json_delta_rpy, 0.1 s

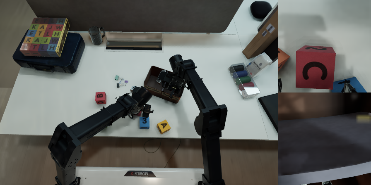R 480 -176 44, 7 1 -100, 90 -42 6, 17. L 349 26 76, 32 -6 -95, -22 -98 -2, 69. Camera 55 -1 895, 42 2 -91, 3 -100 0

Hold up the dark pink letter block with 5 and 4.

{"right": {"grip": 0.21}, "left": {"grip": 0.77}}
